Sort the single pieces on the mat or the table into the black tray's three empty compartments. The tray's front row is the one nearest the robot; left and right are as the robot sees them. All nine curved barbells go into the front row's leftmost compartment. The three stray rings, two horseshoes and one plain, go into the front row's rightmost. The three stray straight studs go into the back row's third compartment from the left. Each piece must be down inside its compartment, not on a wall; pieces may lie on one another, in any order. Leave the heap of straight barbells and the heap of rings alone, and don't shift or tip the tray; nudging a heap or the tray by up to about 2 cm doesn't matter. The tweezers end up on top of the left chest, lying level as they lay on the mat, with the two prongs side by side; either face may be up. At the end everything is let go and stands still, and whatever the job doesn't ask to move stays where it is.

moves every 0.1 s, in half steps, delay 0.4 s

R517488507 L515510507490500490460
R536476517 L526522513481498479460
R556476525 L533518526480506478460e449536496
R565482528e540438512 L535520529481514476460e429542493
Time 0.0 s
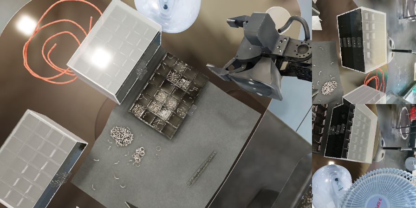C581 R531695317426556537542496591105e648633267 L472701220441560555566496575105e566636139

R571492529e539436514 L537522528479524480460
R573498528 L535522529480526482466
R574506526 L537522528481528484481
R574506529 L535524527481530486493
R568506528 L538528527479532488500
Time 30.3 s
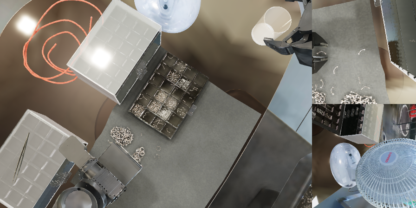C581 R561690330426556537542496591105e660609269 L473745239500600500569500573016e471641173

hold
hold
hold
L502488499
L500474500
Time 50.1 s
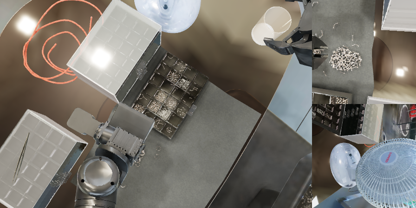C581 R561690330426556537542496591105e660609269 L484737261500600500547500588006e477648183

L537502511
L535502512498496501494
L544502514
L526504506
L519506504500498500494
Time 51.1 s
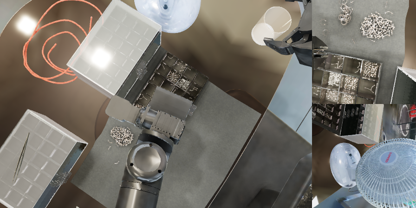C581 R561690330426556537542496591105e660609269 L504737269500600501541499591006e487654189

L509506503
L509508503498498501494
L508506502
L506504498500498500514e490494507
L501502497500500500509e485490506
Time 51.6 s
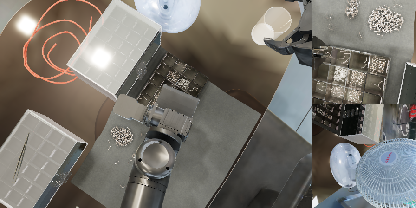C581 R561690330426556537542496591105e660609269 L508738270501600500540499592006e488654191

L496500498499502503507
hold
hold
hold
hold
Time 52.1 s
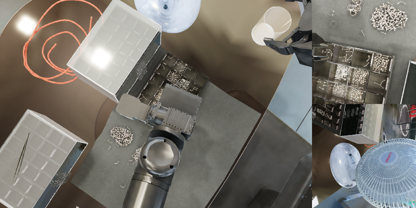C581 R561690330426556537542496591105e660609269 L510739271500600500539500592014e487654192

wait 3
L478492486500490500500
L457486474500480500500
L443490467500476500500
L446494467502478499500
L446498467502476499500
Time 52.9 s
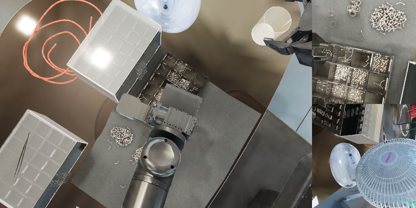C581 R561690330426556537542496591105e660609269 L509739270500600500539500592014e487653192

L444500468502476499500
L444504468500478500500
L443506467500478500500
L447510469502476499500
L452512470500478500500
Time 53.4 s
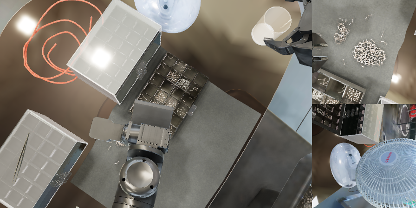C581 R561690330426556537542496591105e660609269 L495737262500600500519500598014e483652181

L465510478500486500500
L473510482500488500500
L474510484499490498500
L477510484499490498500e492492496
L479508488500492500500
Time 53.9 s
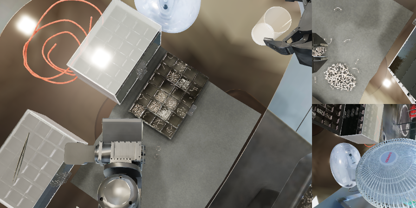C581 R561690330426556537542496591105e660609269 L482739254500600500501500600014e481650174

L483508490499494503500
L491506494
L491506494500496500500
L490506492
L488506489500494500500
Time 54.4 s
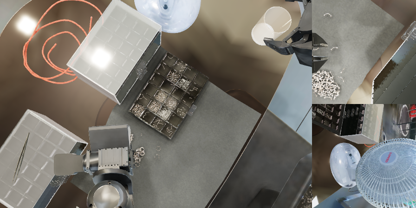C581 R561690330426556537542496591105e660609269 L476741251500600500492500600014e480649172

L489506491
L494504495
L496502498
hold
hold
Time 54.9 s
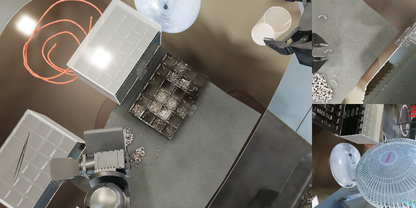C581 R561690330426556537542496591105e660609269 L474742249500600501489499599014e480649171

hold
L500510500
L501518502
L503518501
L502516499
L501512497
L503508498
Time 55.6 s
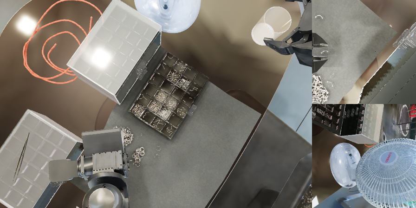C581 R561690330426556537542496591105e660609269 L473743249500600501488499599014e480649171

L503504498499500498485
L504504499499500498485
L502502499498500501492
L501502497498500501495
L501502497500500500495
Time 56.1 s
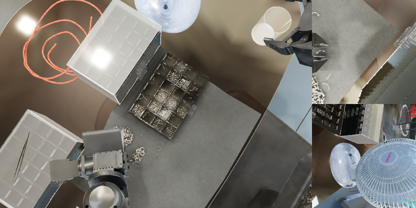C581 R561690330426556537542496591105e660609269 L473746249500600501488499599011e481649172

L502502499500500500495
L502488499
L502474499
L501456502
L498446504
L497464507
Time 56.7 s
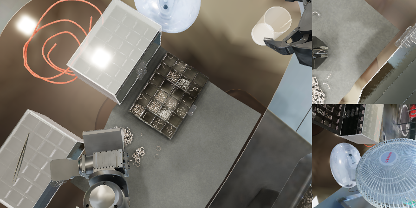C581 R561690330426556537542496591105e660609269 L473746249500600500488500599005e481650173

L496484508
L497496502
L497496502
L497496502
L497498502
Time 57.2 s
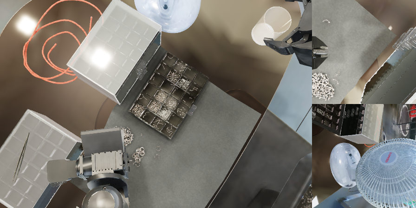C581 R561690330426556537542496591105e660609269 L474738249500600500488500599005e479648169

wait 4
L521500512500502500495
L541500525500506500495
L563500534499510498495
L567502534499510498495
L568502535500508500495
L568502535500508500495
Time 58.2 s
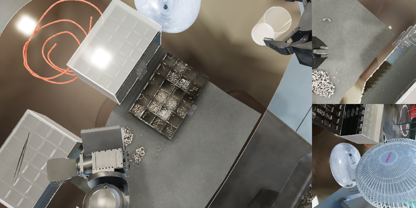C581 R561690330426556537542496591105e660609269 L474737250499600500488500599005e479648170

L571502536499510498495
L567502534499510498495
L540504516499506498495
L535504515500506500495
L537504518
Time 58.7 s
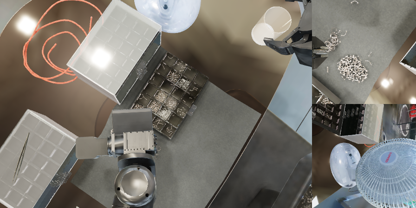C581 R561690330426556537542496591105e660609269 L489737259499600500495500600005e484652178

L546502521499506498495e506502530
L527506508e495496521
L516506509
L518506509501504502495
L522506511
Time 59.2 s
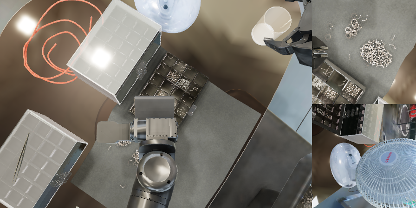C581 R561690330426556537542496591105e660609269 L500736267500600501500499600005e488655185

L519508506
L516506506500502500495
L514506503e491494516
L512506504500504500495e490492517
L511506505
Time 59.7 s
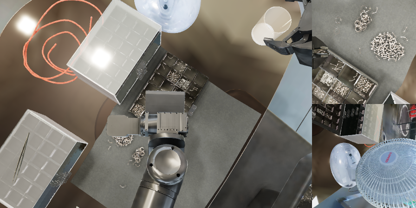C581 R561690330426556537542496591105e660609269 L506737269500600500503500600005e489655189

L511506505
L508504502500502500514
L504502499500500500509
L504502499499500498507
L504502499e493494507
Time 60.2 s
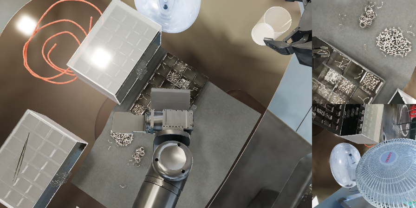C581 R561690330426556537542496591105e660609269 L509739271500600501505499600005e488654192

Le493494507
hold
hold
hold
hold
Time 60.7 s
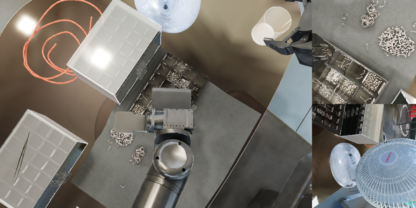C581 R561690330426556537542496591105e660609269 L509739271501600500505500600013e488654193

L485492479500502500500
L467484460
L455488449498504501500
L457494452
L454498451501504502500
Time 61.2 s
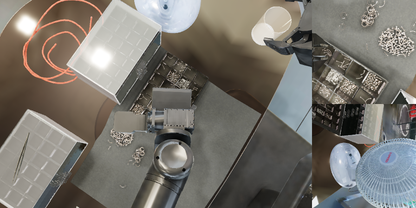C581 R561690330426556537542496591105e660609269 L509739270501600500505500600013e487654192

L456498450
L456498450500502500500
L456498450500504500500
L454500451
L454504451500502500500
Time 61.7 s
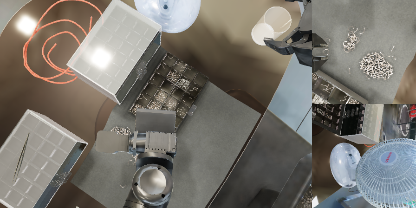C581 R561690330426556537542496591105e660609269 L500738259500600500508500600013e480650181

L455508453500502500500
L460510457500502500500
L471508469
L476508475500502500500
L478508479
